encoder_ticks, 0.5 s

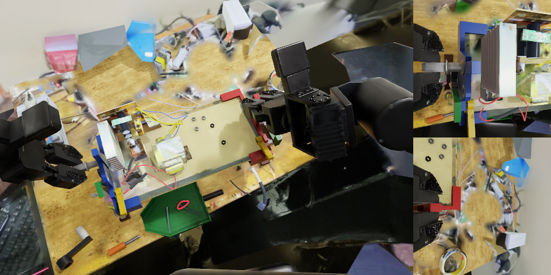R joints -55 -62 55 -130 -118 34 -67, 478 -159 240, 68 13 -72, 18 -98 0, 12. L joints 98 106 100 -121 32 50 -62, 410 252 207, 5 -38 -92, -99 -16 2, 14. Camera 157 24 823, 40 -9 -91, -21 -98 0
1426,1343,2672,572,708,2437,1283,12,3158,3252,3188,672,2418,2617,1345,14

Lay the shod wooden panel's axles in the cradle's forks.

1494,1301,2679,520,784,2378,1315,0,3196,3220,3178,628,2433,2603,1412,0
